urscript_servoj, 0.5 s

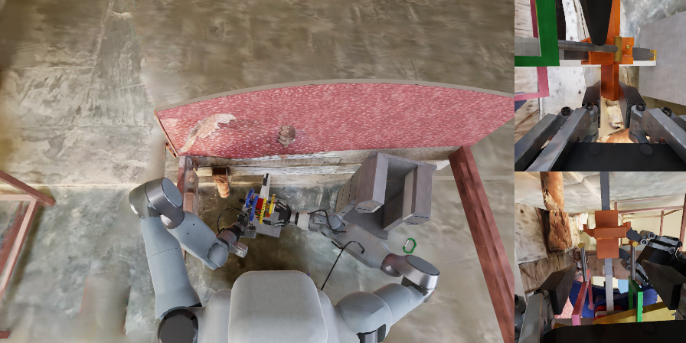R joints -31 39 -43 90 -133 -24 30, 416 6 316, 25 96 -12, -97 26 -1, 75. L joints 147 70 -46 -118 -49 22 -62, 430 44 277, 71 -46 -53, -52 15 -84, 17. Camera 53 30 1549, 40 -1 -91, -1 -100 0
servoj([-0.5329, 0.6720, -0.7490, 1.5630, -2.3172, -0.4141, 0.5268]) # right
rq_move(65) # right
servoj([2.5728, 1.2288, -0.8116, -2.0649, -0.8567, 0.3852, -1.0887]) # left
rq_move(211) # left

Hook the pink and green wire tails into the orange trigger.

servoj([-0.6597, 0.7515, -0.6091, 1.4480, -2.2475, -0.5910, 0.6812]) # right
rq_move(63) # right
servoj([2.4868, 1.2090, -0.8037, -2.1329, -0.8618, 0.3812, -1.0597]) # left
rq_move(223) # left
